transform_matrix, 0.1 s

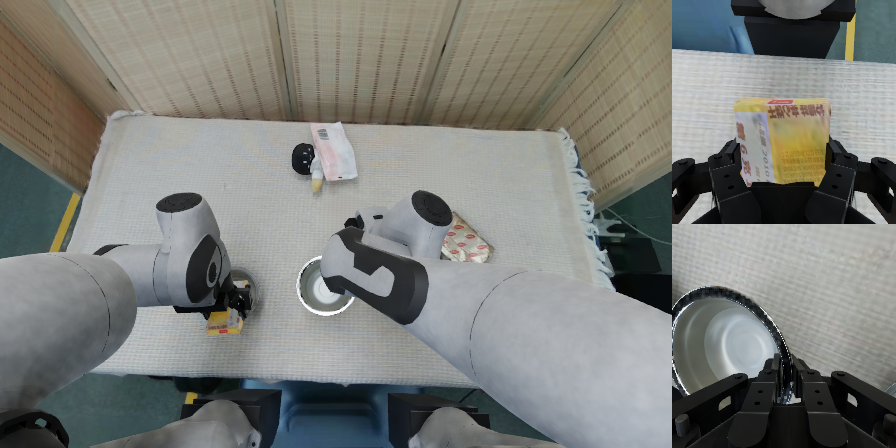R 330 -27 103, -11 32 -94, 29 -90 -33, 7. L 245 251 76, -41 -3 -91, -7 100 0, 62. Camera 143 7 875, 38 1 -92, 3 -100 1
right matrix: 0.951 0.290 -0.108 0.330 0.309 -0.897 0.316 -0.027 -0.005 -0.334 -0.943 0.103; gripper: 0.007
left matrix: -0.907 -0.072 -0.415 0.245 -0.065 0.997 -0.031 0.251 0.416 -0.001 -0.909 0.076; gripper: 0.062

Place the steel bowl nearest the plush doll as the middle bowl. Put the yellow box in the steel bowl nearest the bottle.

right matrix: 0.953 0.285 -0.105 0.323 0.304 -0.899 0.317 -0.020 -0.004 -0.333 -0.943 0.083; gripper: 0.000
left matrix: -0.910 -0.073 -0.409 0.245 -0.065 0.997 -0.032 0.251 0.410 -0.002 -0.912 0.064; gripper: 0.085
